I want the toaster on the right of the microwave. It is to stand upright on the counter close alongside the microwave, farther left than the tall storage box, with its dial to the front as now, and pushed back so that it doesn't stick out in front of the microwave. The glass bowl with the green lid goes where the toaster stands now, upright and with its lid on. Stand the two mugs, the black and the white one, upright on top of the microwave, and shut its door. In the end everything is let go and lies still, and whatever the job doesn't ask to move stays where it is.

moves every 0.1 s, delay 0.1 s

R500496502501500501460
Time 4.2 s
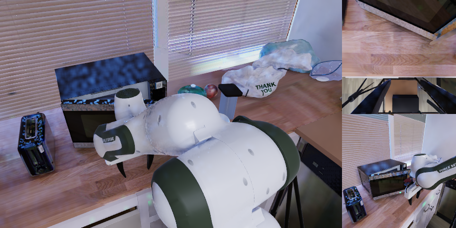C538 R470698405499600500590501543084e521581309

R500493503502500501460
R500477511508500504473
R500460519514500506493
R497450532518500508500
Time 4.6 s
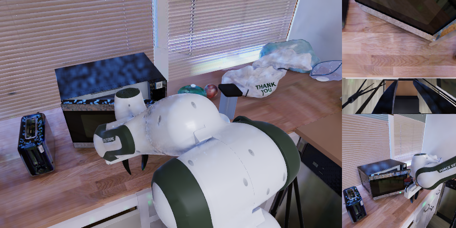C538 R469696407498600503590501543043e521581308

R496446540520499509500
R494456544518499508500
R492468546516499507500
R491478546513499506500
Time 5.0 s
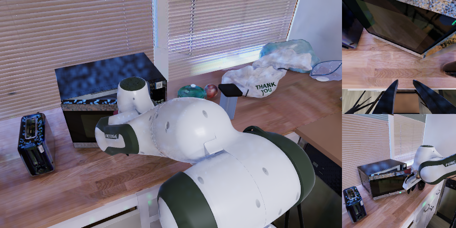C538 R466683418489597522591501543043e523581303

R490483548512499505500
R488485551511499505500
R488486553511499505500
R487487555510499504500
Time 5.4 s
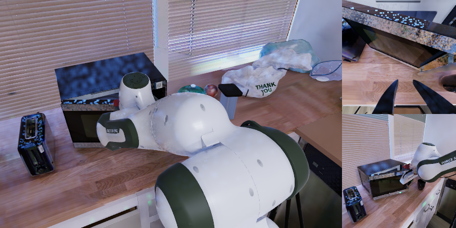C538 R463678430483592534590501543043e522581307

R486488555510499503500
R487490551508499502500
R485493551506499501500
R483495552504499500500
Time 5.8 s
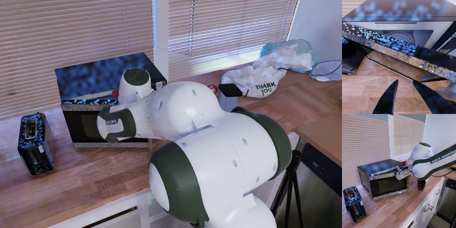C538 R458675443478588542590502543043e519581316

R485496546
R483496549
R482497551
R484497545
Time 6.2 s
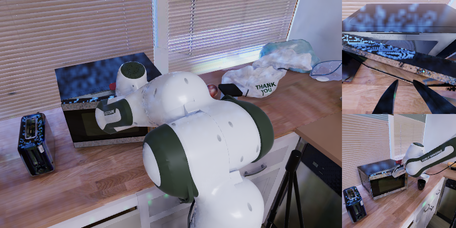C538 R453674454477587543590501544043e516583327

R483497547
R482498548
R486497539
R489497533
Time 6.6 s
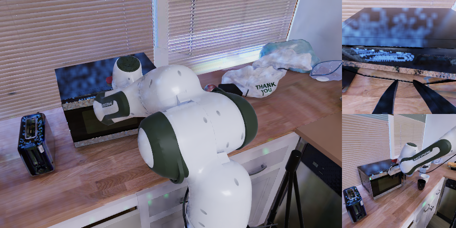C538 R448674466477587544589501545043e513585337

R491497526
R494496518
R494494518
R494494518
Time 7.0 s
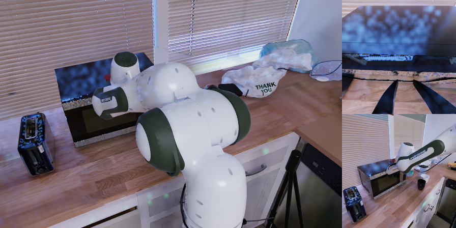C538 R447675469478588542590502544043e512587341

R494494518
R495494515
R497494512
R505495499
R514495487
R515495486
R528496481
R538495478
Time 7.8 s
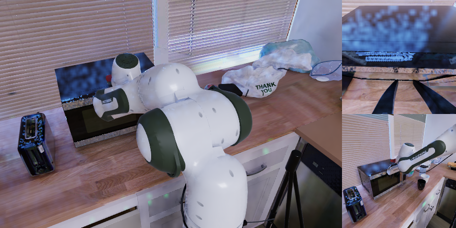C538 R449676468478588543590501543043e512586340

R542495477502499500500
R548495479
R550496481501498501500
R550497483
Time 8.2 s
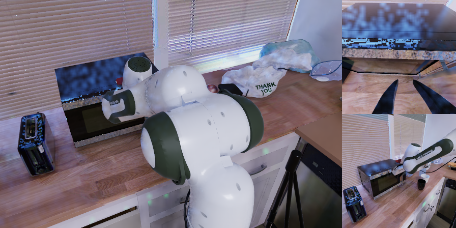C538 R460676464478588543590501544043e515584334

R551497485
R550498485502498501500
R548498486
R548498485
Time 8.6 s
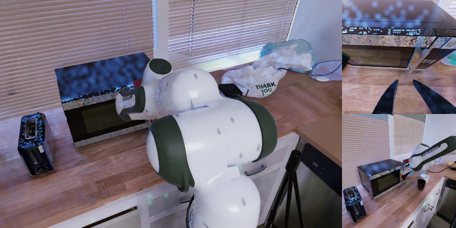C538 R475677462477588543589501545043e518583329

R548497485502498501500
R548497486
R548497486
R547497485501498501500
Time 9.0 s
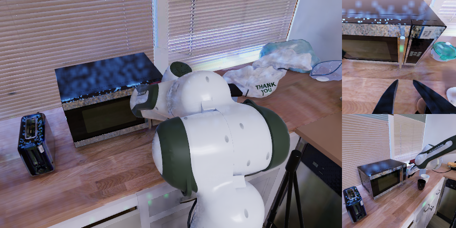C538 R490678460477587543588500547043e521582325

R546497484
R545497484
R545497483500498502500
R544497483500497502500
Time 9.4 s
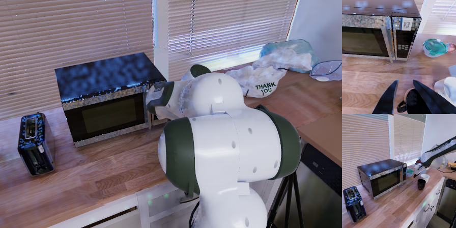C538 R505679459477587544588499547043e524582322

R544498483500497502500
R542498484500497502500
R538498485500498502500
R526496487500498502500
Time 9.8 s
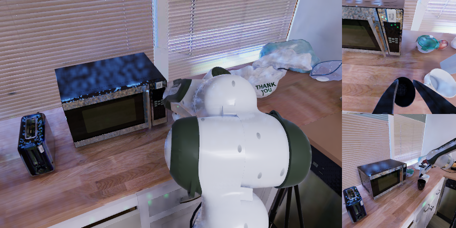C538 R520681456477587543587499549043e526581321

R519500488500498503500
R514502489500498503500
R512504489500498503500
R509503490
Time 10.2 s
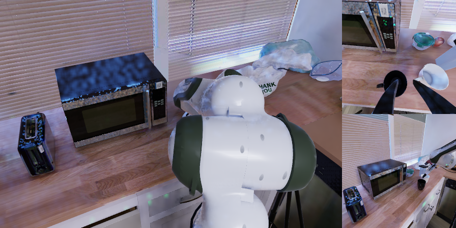C538 R528682455477587543587499549043e527581320

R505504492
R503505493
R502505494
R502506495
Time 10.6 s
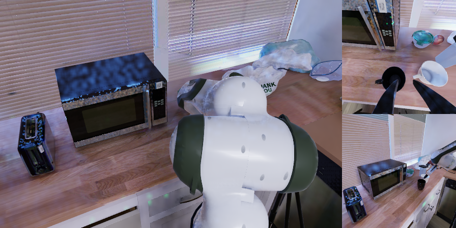C538 R530684453476587542587500550043e528581320

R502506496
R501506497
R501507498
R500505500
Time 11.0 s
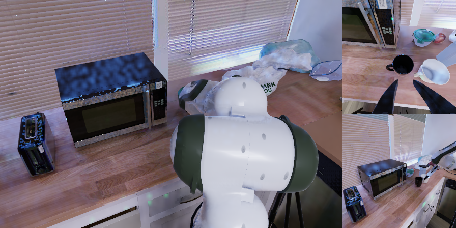C538 R531686452475588541586501550043e528582320

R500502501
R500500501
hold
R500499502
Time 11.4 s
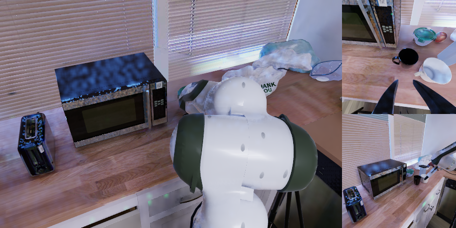C538 R531688451475588541586501550043e528582321

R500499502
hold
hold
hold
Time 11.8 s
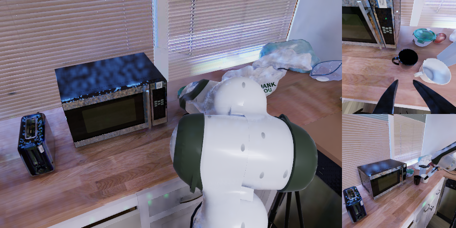C538 R531687452474587542586501550043e528582321

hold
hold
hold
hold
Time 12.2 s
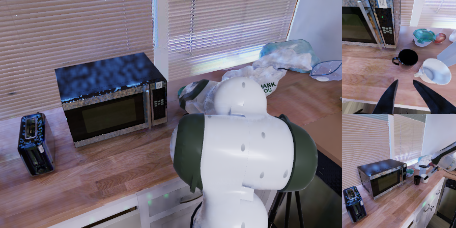C538 R531687452474587542586501550043e528582321

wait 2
R501500506500497500500
R501499512500494500500
R502499526500487500500
R502499539499481500500
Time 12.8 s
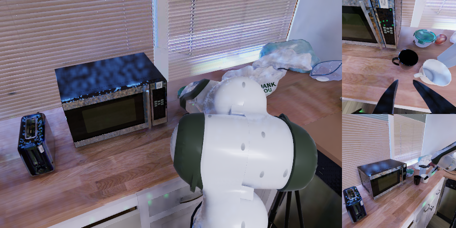C538 R531687453473586542585500553043e528582323

R503499550498478500500
R504500557498476500500
R504502559498476500500
R504503559498475500500
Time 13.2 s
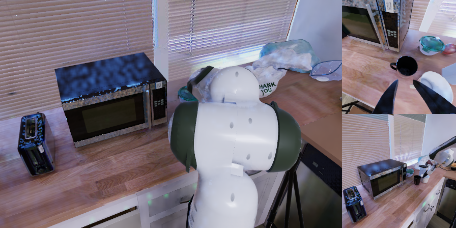C538 R531686464465586536571499571043e527584334

R503507554498478500500
R503510549498480500500
R499517536498487500500
R495522526497492501500
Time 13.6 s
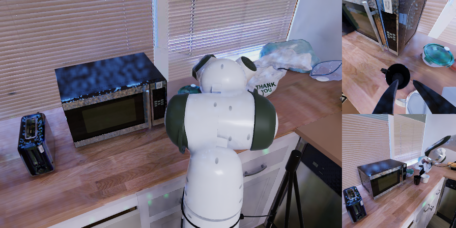C538 R531688478459587528554498584043e524591351

R491525516497496501500
R489524510498497502500
R491518507498498502500
R495513507
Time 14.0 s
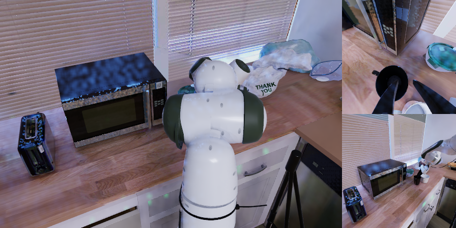C538 R528696483458587524549499587043e523596360

R499506506
R501502506
R503499505500501501494
R503499504500501501494
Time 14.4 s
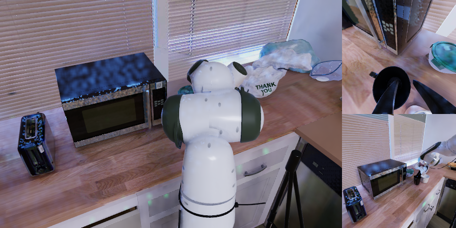C538 R526699484457587524549500587041e523598361

R503499503500501501488
R502499503500500501488
R502499502500500501488
R502500502499500501488
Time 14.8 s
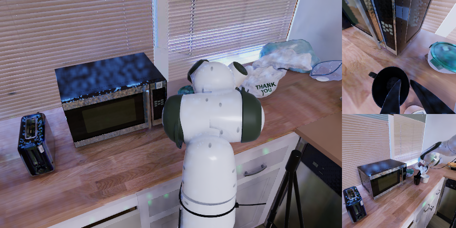C538 R526699484457587524549500587025e523598362

R501501501499500501488
R500501500499500500490
R499501499499500500492
R499500498499500500495
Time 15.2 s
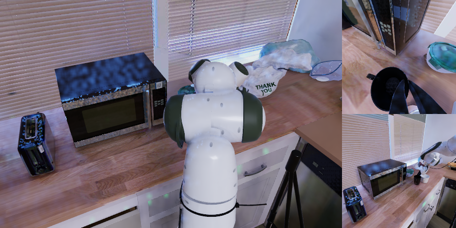C538 R527699485457587525549500587009e524598362

R499500498499500500495
R499500498499500500495
R499485498499500500504
R499470498
R500471499
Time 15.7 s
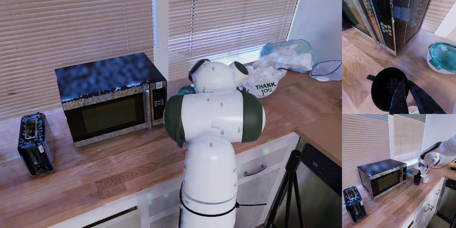C538 R526698485456587524549500587008e524598362

R502475498
R504481495
R505487493
R505489492
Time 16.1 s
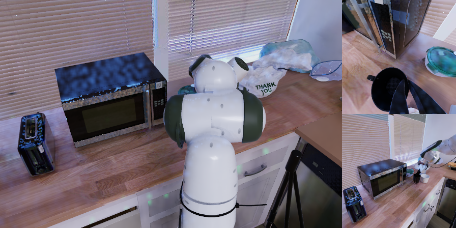C538 R526694486455586525549500587008e524598361

R503489493
R501491495
R500495496
R499500496
